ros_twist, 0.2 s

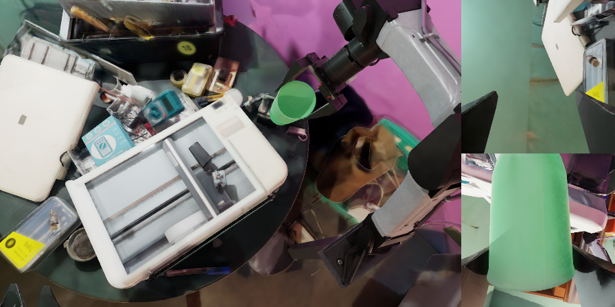R 340 -273 208, 14 62 -77, -97 -8 -24, 79. L 284 330 191, 80 -59 -12, -12 4 -99, 86. Camera 150 7 764, 28 -18 -94, -53 -85 1

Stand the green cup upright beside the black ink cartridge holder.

right_twist: {linear: {x: -0.009, y: 0.008, z: -0.024}, angular: {x: 0.06, y: 0.58, z: -0.46}}
right_gripper: {position: 0.038}
left_twist: {linear: {x: 0.000, y: 0.000, z: 0.000}, angular: {x: 0.00, y: 0.00, z: 0.00}}
left_gripper: {position: 0.087}
